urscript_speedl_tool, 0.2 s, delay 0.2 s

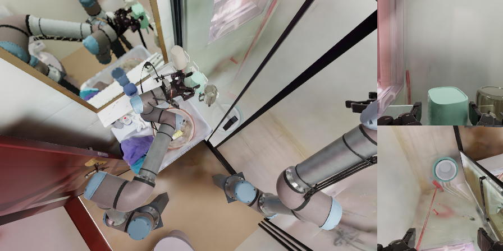R 582 617 227, -16 89 44, -94 -1 -33, 87. L 32 843 409, 87 13 47, 48 -3 -88, 70. Camera 1459, 0 98 21, 100 0 0

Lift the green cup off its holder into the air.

speedl(in_tool([0.000, 0.000, 0.000, 0.00, 0.00, 0.00]), a=5) # right
rq_move(0) # right
speedl(in_tool([0.000, 0.005, -0.001, 0.00, 0.00, 0.00]), a=5) # left
rq_move(167) # left
